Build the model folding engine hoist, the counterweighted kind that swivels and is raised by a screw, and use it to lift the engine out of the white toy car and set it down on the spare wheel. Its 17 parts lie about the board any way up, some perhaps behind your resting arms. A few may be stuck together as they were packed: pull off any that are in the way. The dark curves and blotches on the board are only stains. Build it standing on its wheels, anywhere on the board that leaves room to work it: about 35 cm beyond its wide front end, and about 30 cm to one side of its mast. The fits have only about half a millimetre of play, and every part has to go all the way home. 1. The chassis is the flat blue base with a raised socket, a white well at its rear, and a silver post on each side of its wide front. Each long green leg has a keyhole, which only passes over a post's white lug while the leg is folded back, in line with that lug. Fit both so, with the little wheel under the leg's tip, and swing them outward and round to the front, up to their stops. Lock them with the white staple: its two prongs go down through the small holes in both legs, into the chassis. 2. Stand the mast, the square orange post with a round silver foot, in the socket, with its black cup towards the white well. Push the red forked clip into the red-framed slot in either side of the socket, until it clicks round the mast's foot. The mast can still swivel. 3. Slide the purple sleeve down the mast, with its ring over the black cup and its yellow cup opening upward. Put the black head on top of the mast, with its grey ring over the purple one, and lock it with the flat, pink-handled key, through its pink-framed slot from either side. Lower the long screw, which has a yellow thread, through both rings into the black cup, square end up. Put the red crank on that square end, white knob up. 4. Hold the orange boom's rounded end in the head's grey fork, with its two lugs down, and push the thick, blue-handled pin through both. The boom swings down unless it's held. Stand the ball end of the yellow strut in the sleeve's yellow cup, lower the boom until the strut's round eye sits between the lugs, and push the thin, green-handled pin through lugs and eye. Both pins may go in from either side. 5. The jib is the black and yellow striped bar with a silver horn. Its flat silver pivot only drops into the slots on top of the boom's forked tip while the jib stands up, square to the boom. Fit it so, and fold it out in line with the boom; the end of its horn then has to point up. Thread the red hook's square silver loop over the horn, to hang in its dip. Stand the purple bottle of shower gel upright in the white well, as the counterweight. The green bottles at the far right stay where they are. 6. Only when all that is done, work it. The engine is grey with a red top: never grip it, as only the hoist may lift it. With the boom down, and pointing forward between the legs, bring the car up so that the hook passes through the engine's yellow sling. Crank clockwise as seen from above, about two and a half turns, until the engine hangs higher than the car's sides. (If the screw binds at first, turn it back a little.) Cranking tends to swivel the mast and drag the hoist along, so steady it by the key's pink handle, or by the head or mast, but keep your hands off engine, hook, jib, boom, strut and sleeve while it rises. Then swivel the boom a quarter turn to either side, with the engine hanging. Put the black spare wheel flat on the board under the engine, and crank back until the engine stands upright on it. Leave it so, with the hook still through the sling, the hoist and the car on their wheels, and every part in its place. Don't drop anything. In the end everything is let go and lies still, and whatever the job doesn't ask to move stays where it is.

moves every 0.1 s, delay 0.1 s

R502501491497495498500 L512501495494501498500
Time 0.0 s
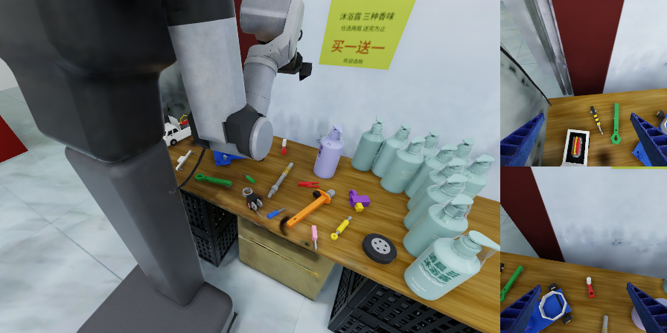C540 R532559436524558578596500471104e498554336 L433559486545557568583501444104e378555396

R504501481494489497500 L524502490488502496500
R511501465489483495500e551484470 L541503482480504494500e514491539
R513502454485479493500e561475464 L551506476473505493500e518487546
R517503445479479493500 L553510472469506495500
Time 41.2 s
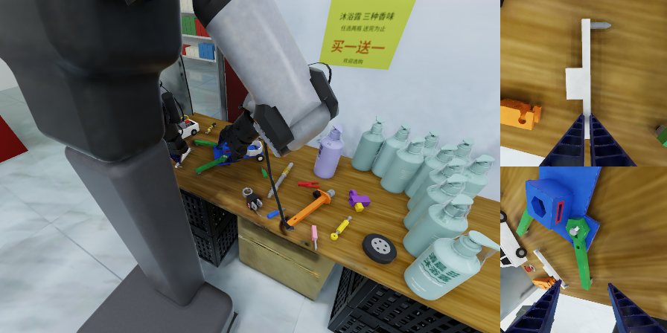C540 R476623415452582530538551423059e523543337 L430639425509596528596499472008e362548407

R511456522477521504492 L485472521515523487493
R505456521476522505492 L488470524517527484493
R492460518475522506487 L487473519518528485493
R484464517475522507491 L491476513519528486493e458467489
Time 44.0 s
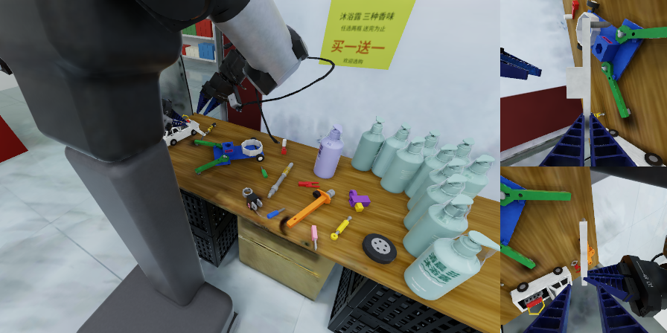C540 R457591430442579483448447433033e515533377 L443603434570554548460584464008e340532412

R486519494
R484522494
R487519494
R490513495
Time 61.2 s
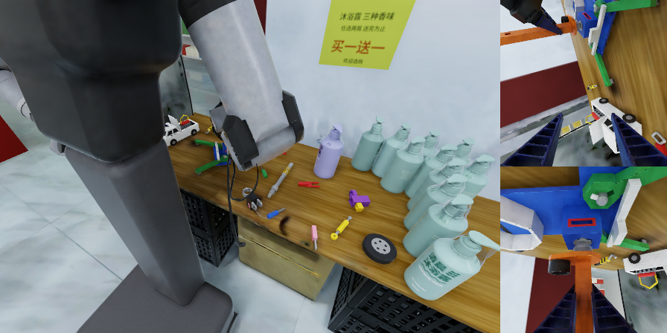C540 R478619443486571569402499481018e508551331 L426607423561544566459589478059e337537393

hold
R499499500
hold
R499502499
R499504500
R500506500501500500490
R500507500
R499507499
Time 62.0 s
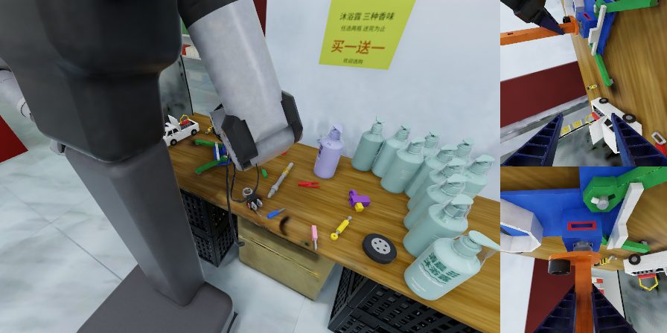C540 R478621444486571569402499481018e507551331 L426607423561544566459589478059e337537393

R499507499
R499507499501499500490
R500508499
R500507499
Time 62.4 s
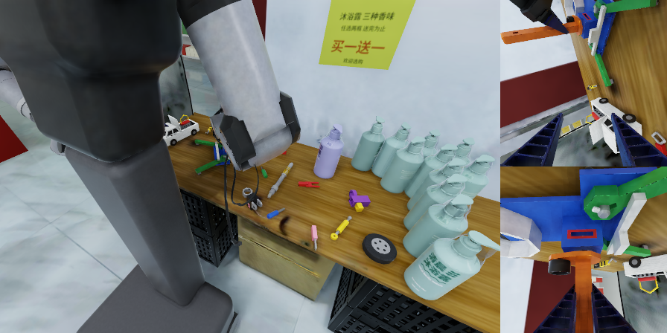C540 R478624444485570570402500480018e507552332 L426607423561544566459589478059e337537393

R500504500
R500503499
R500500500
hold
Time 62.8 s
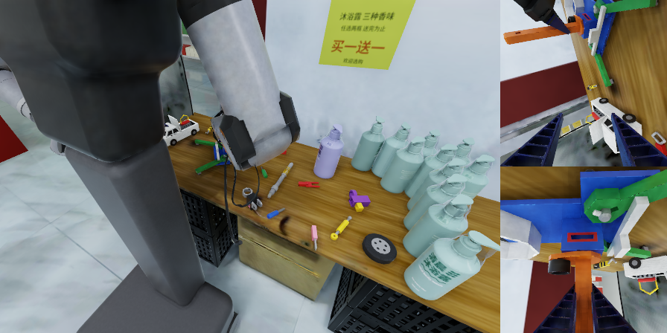C540 R478624444485570570402500480018e507552332 L426607423561544566459589478059e337537393

hold
hold
hold
R500501500500500500514
R500501500500500500510
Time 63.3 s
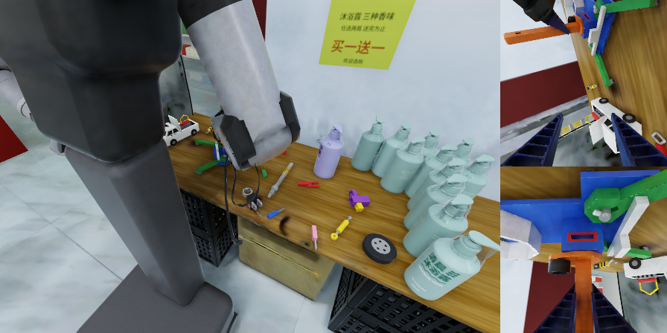C540 R478624444485570570402500480023e507552332 L426607423561544566459589478059e337537393

R500500500500500500507
hold
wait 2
R501492492
R503484483
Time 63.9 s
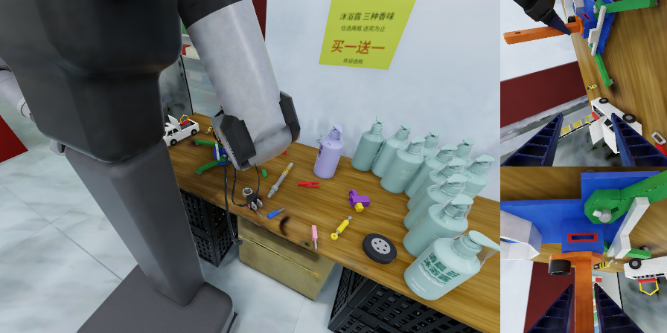C540 R478623443485570570402500479027e508551330 L426607423561544566459589478059e337537393

R506483480500499499500
R507484482499499498500
R518491476492493491500
R529496470486487484500
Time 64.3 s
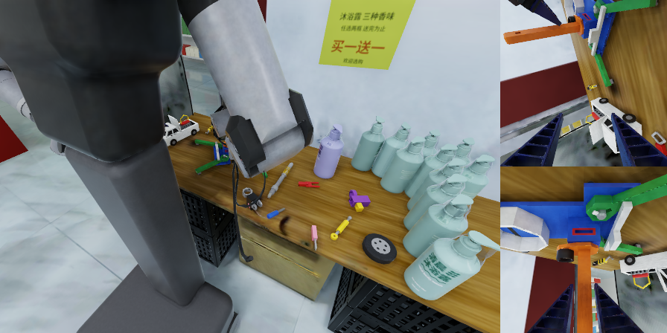C540 R482618433486575565403504475027e515547326 L426607423561544566459589478059e337537393

R537501472482482478500
R535506475480480477500e532480526
R539508477480479476500e521485529
R539509476480480476500
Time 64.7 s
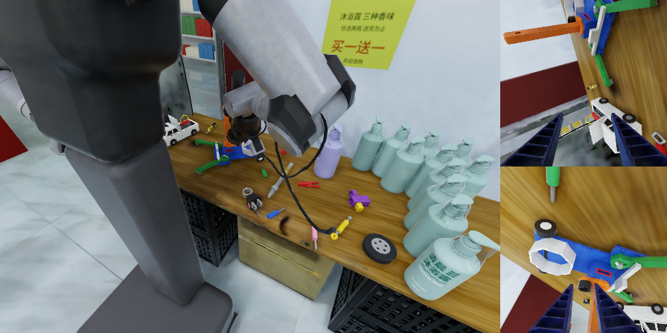C540 R497621422499592539419522445027e528539334 L426607423561544566459589478059e337537393

R541510475479481475506
R540511474478481476506
R541511475479480476506
R540511475479480476500
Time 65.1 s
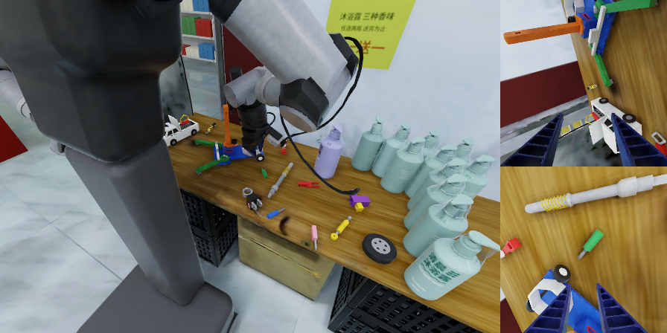C540 R515625411526596513449525418033e531536346 L426607423561544566459589478059e337537393

R540511474479481475500e487506522
R540510475479481475500e484509518
R540514473479482477500
R544516475480483477500
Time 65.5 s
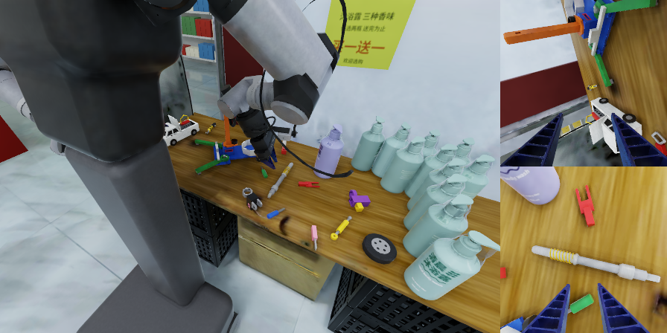C540 R533631399560580497486508401035e526538355 L426607423561544566459589478059e337537393

R537517482486489484500
R527516489493494492500
R516508496498498497500
R505503498
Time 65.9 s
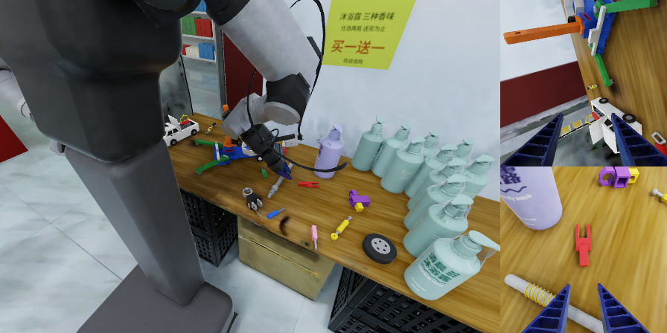C540 R542635396569572495494499400035e522539358 L426607423561544566459589478059e337537393

hold
hold
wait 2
R506506499
R511512499
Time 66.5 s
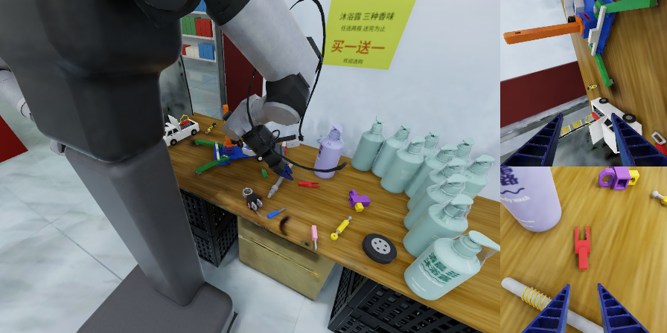C540 R543637396569572496494500400035e522540358 L426607423561544566459589478059e337537393

R517516498
R518519497
R516515496
R512511496
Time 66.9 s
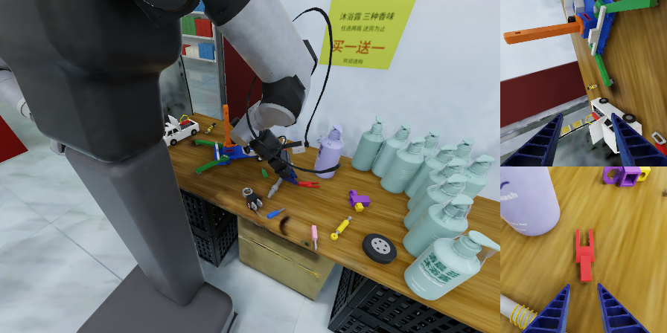C540 R550644396569572496494500400035e520541358 L426607423561544566459589478059e337537393

R506505498500499499465
R502501498500499499465
R500501499500500500479
R499501499500500500487
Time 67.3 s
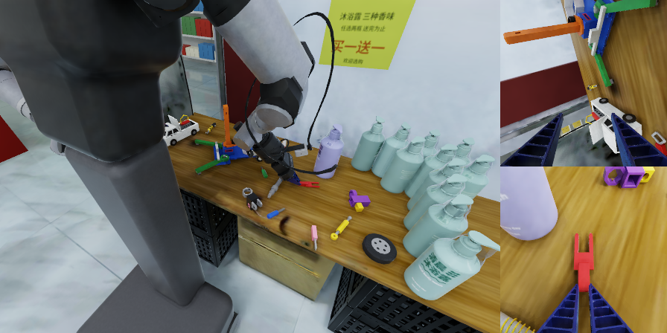C540 R551644396570572496495500400013e520541358 L426607423561544566459589478059e337537393

R500500499500500500487
R499500499500500500487
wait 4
R500492500 L498505502495495497500
R500483500 L495511504489491494500
R492478509500491501490 L493517506483484490500
R482477518501482501490 L492522508478479487500
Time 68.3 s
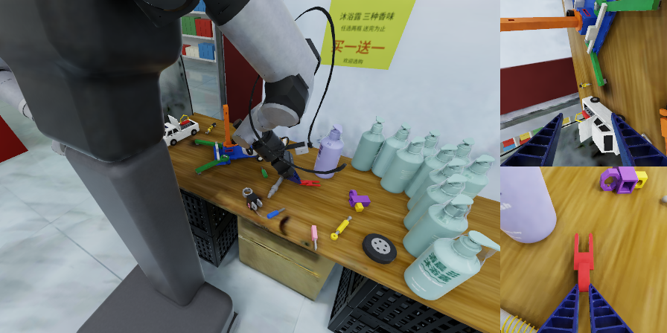C540 R550639396570572499499499400013e524539356 L424611424555549567472587460059e337537393

R470478526501472501490 L493523507475477486500
R463479528501466501490 L494522507475477485500
R456482525501464501490 L498519505476476484500
R452485520501463500490e511494487 L498519505476476485500
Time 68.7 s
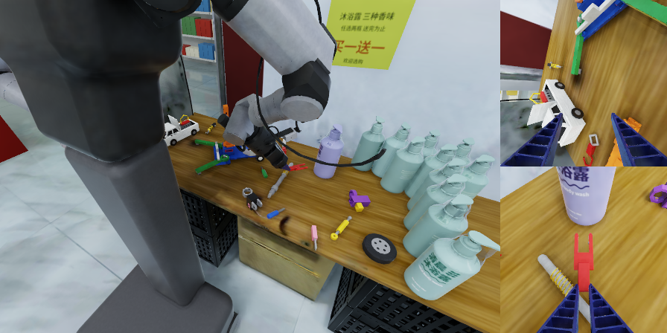C540 R536631406562572530543500410013e530535353 L420621426544563564510568427059e338539391

R447489513501463500490e508497486 L500518503476476485494
R445493505500464500490 L501517503476476485494
R445498503500463500490 L505515501476475484492
R447500504500463499490 L506514501477474485495
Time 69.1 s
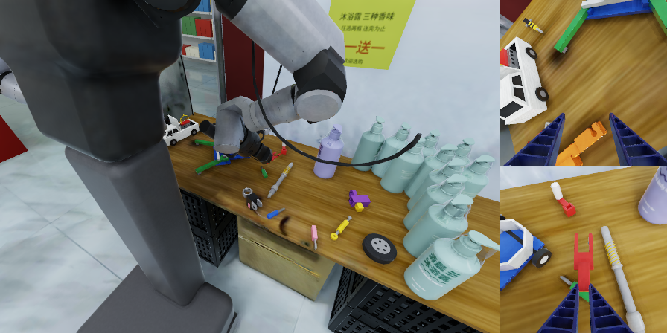C540 R511628410533571562588501452013e533533349 L420631426537577552555526421051e340540391

R451507502500464499490 L510512498478474485494
R452511503501464499490e501502489 L511511497478474485500
R459516505501466498490e499505488 L513510495478473486493
R464519506500469499490 L515508494478473487495e510509489
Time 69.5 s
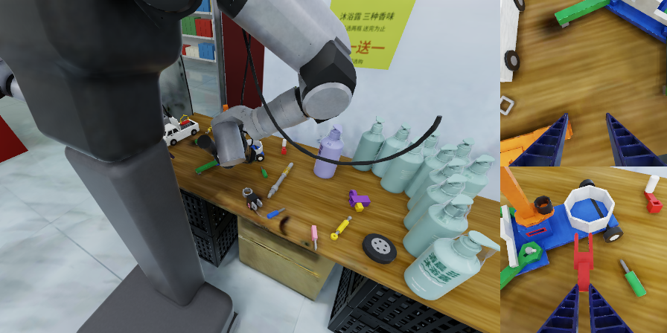C540 R490633411498571571600500502013e534533349 L425635423537585539584488447043e343543389

R475514514500478499490 L519505493478473486494e510508489
R484508519501486499490e494504506 L517503495478472486500
R493503515501494499490e496505497 L518500498478473486493
R501501506 L519498501478473486494
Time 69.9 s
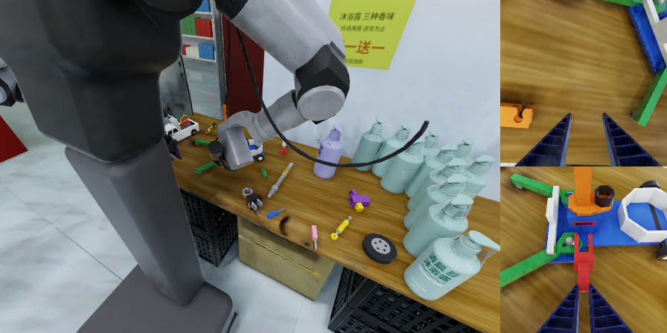C540 R484636416486570570598500520013e532534350 L432637420541587527591461487037e346545387

R502500502 L520495505479473487495
R501499502 L522492508479473487500
R502499502 L522488510478473486500
R502499502e500502493 L521486513478473486500
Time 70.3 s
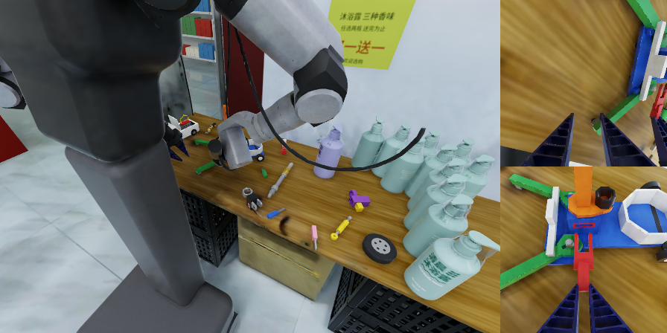C540 R484636416486571569598500520013e532534349 L441634421550585515577449538032e350548387

R501499502e500502493 L522483516478473486500
L522481517478473485500e512507494
L522479520478473485500e513507492
L520479520477473486500
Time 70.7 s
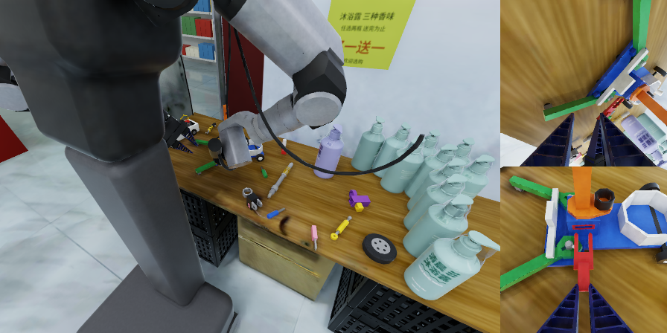C540 R484636417486570570598500519013e532535348 L452625428564576510537458583032e355550386

L521479521477474486500
L523479521477474486500
L526481521478475486500
L528483521479476487500
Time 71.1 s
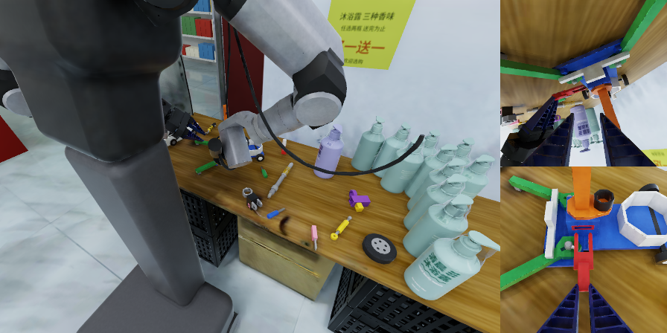C540 R484636417486570570598499520013e532535348 L462617436575565512496487599032e362553383

L526491518485482491500
L523498514491488493500
L512501508496494497500e505501509
L503501503e497499509
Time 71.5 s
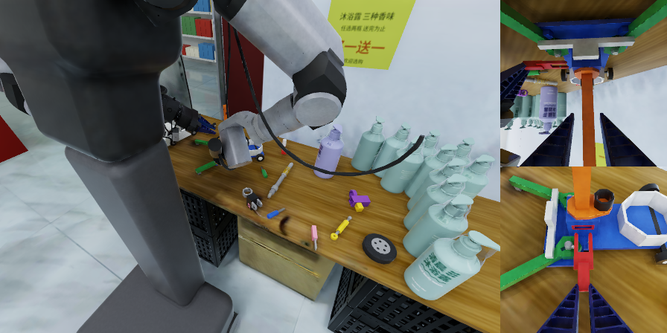C540 R484636417486570570598499520013e532535347 L469615440578561516480500598032e368555383

hold
hold
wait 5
L508504501
L516508502
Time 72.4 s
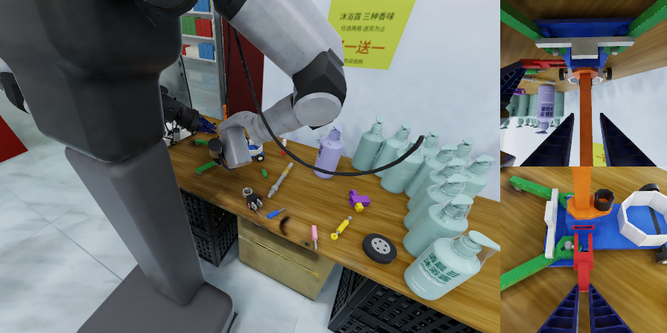C540 R484636417486570570598499520013e532535347 L470616441578561516480499598032e369555386

L522513503499501499500e513502519
L523517504e513501524
L517516503
L512511501
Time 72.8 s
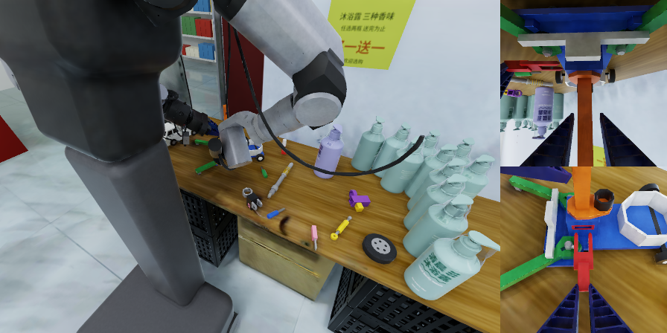C540 R484636417486570570598499520013e532535347 L479622443578560515481500598032e374556391

L506505500500499500483
L502502500500499500483e498499506
L500501499499500500490e496499507
hold
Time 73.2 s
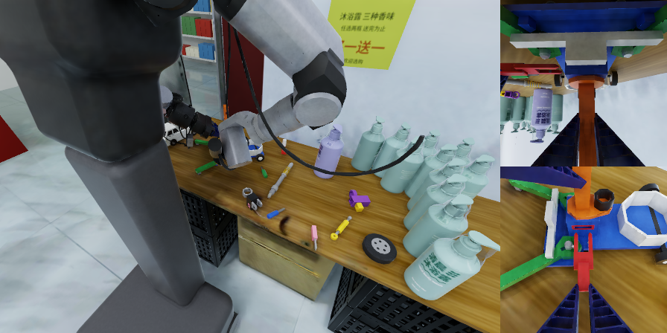C540 R484636417486570570598499520013e532535347 L480623442578560516480500598018e376556393

hold
hold
L499501500500500500507
hold
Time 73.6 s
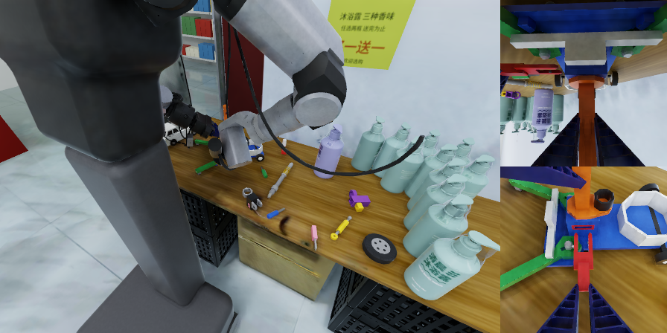C540 R484636417486570570598499520013e532535347 L480623442578560516481500598018e375556394

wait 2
R500500501
R500500503499499500490
R500500504
R500499505
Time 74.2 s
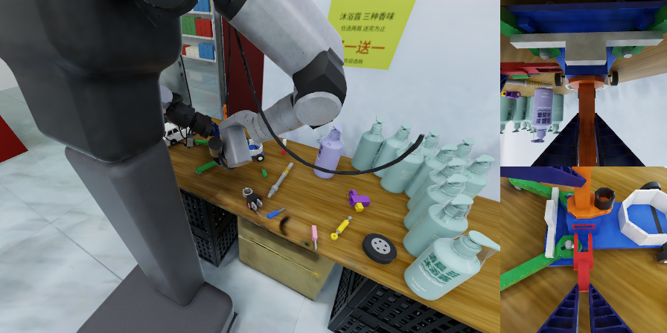C540 R484636418486571569598500520013e532535348 L480623442578560516481500598018e375556394

R499501503
R498500504
R498500504
R498500504
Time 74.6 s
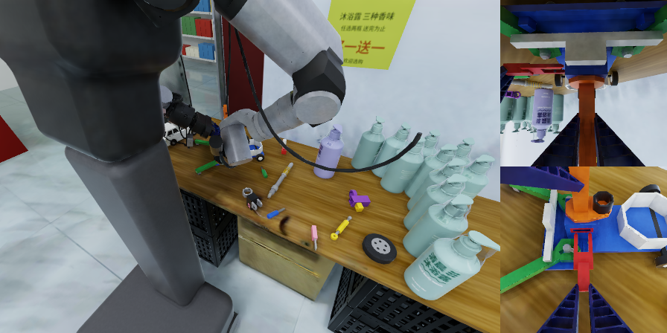C540 R484636419486571569598500520013e532534349 L480623442579560516481500598018e375556394

R498500505
R498500506
R498500507
R498500508
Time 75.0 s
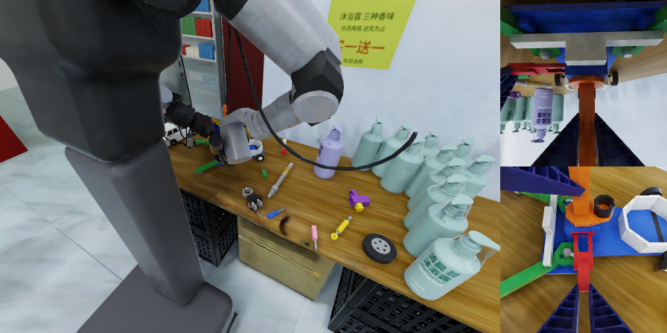C540 R484636420486571569598500520013e531535350 L480623442579560516481500598018e375556394

R498499507
R499499504e499502498
R499500502e499502497
hold
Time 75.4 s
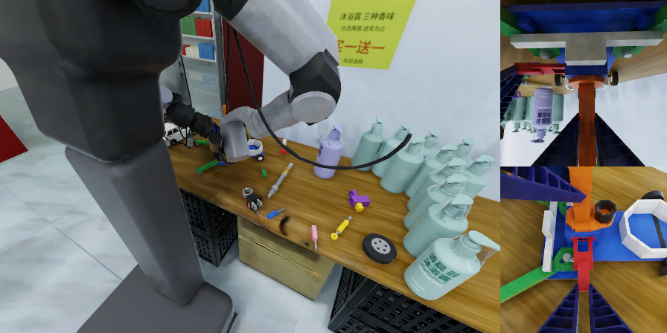C540 R483636422486571569598500520013e531535351 L480623442579560516481500598018e375556394

hold
R500499500
R500498498
R499498501
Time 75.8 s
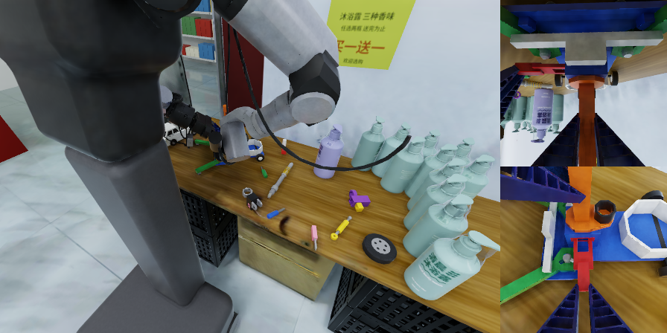C540 R483636422486571569598500520013e531535351 L480623442579560516481500598018e375556394

R499499505
R498499507
R498499507
R498499507
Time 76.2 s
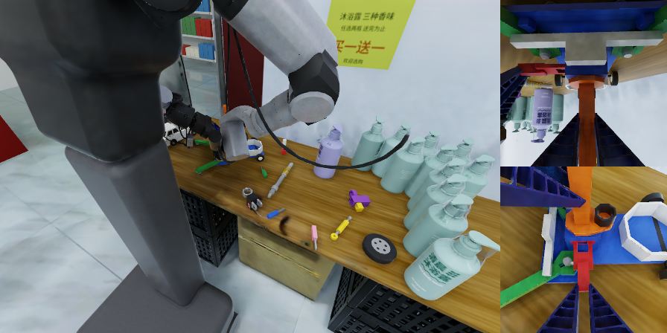C540 R483636424486571569598500520013e530535352 L480623442579560516481500598018e375556394

R498500507
R498500508
R498499508
R498499507
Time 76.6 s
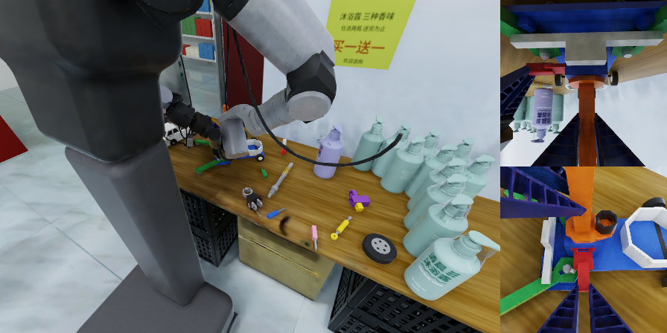C540 R482636427486571569598500520013e529535354 L480623442579560516481500598018e375556394

R499500507
R499500507
R498499507
R498499508
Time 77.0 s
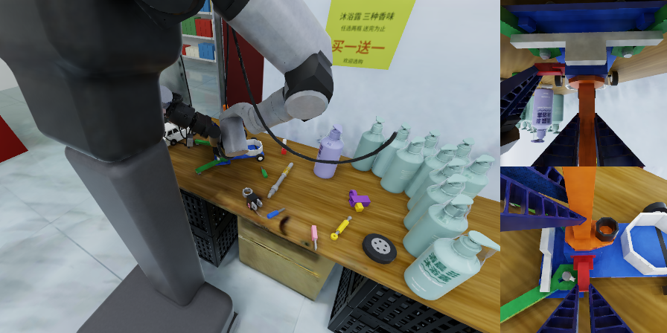C540 R482636429486571569598500520013e529535356 L480623442579560516481500598018e375556394

R498499507
R499499504
hold
hold
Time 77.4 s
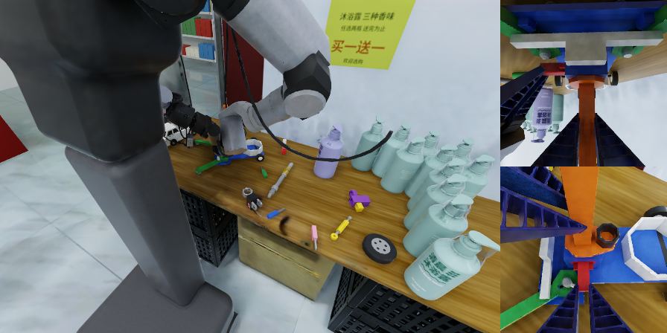C540 R482636430486571569598500520013e528535357 L480623442579560516481500598018e375556394

hold
L500500500500500500514
L500500500500500500514
L501498500500500500509
L502498500
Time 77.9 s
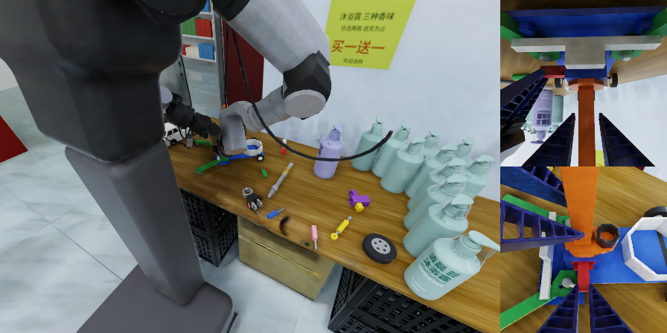C540 R482636430486571569598500520013e528535357 L480623443578561516481499598031e375556394

L502498500
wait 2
L492493498
L483486497
L478485497
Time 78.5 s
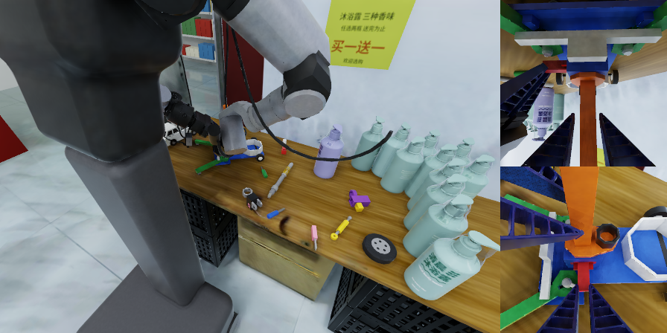C540 R482636430486571569598500520013e528535357 L477620442578560515481500598031e372555393

L480485497
R500500500500500501514 L479485496e473493497
R500500500500500501510 L476484497500500499500e471491497
R502492491500500500507 L481493497500499495529
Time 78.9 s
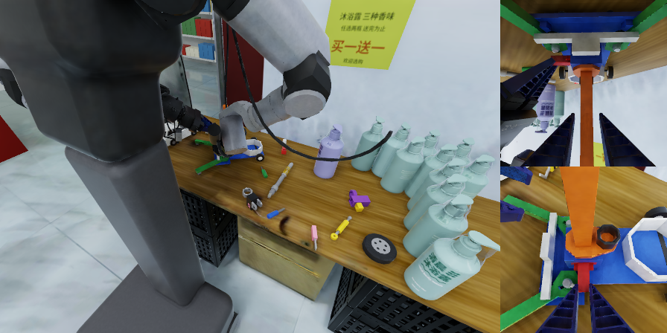C540 R481635431485571569598500521023e529534356 L468614440579560515481500598031e363553390

R504485481 L486503498498498491529
R507483477499502500500 L487514499496496492516
R510484476499504501500 L488518501496494493500
R529488470498513503500 L494512500497495496500
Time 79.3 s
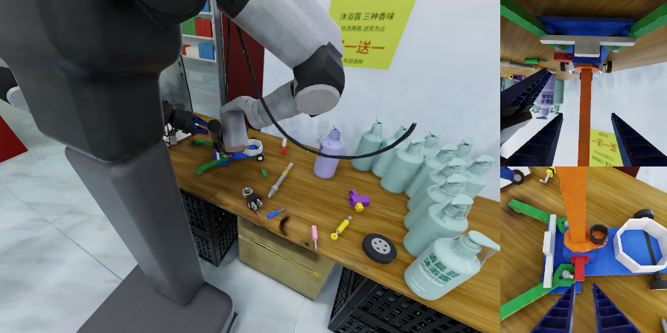C540 R485628424488571570598500518023e534531351 L465615440586549517477506597059e358551389

R547492465497521504500 L496507501498497500500
R559497465497526504504 L499501501
R561500467497528505500e509492457
R564501467496528504509e507491460
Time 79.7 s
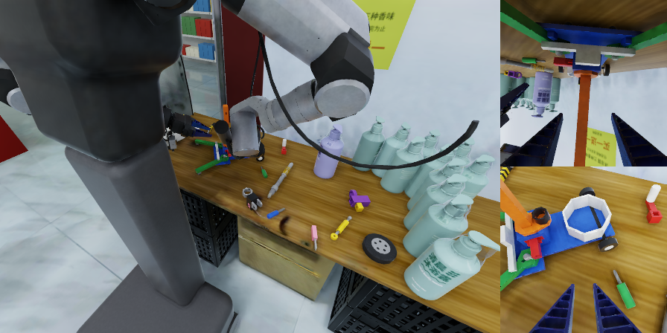C540 R507626412508573568598506483026e540526338 L464617440585549518475508596059e359552388

R565501466496529504507
R565501467497529504511
R565501467497529504507
R567501467497529504510
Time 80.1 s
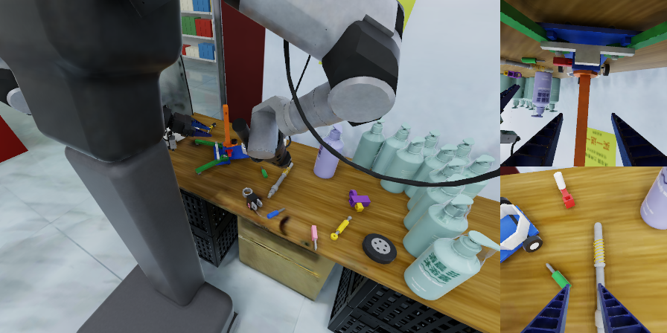C540 R537626397532578554578510439040e543520327 L464617440585549519475508596059e359552388

R567501468497529504507
R567501467497529503508e503488487
R567500468497529503500e503490489
R567501466497529504500
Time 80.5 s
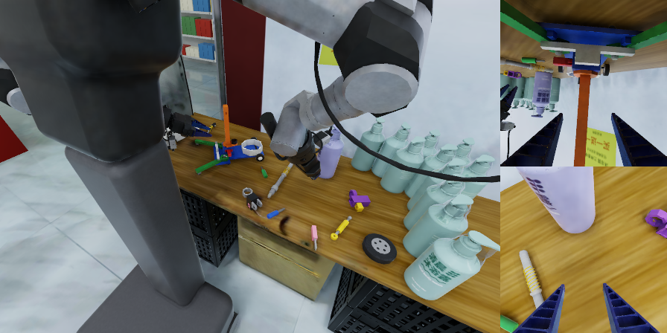C540 R560627386544582536550511414049e546515324 L464617440585549519475508596059e359552388

R569500468497529503500
R568503471497527502500
R566505475498525502500
R549510482499517501500
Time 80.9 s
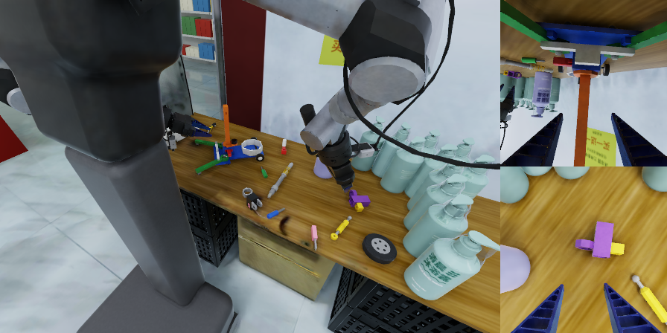C540 R587629374549586513512509401050e547514326 L464617440585549519475508596059e359552388

R534514490499510500500e494517511
R514511494499504501500e494514506
R507502497
R502500496
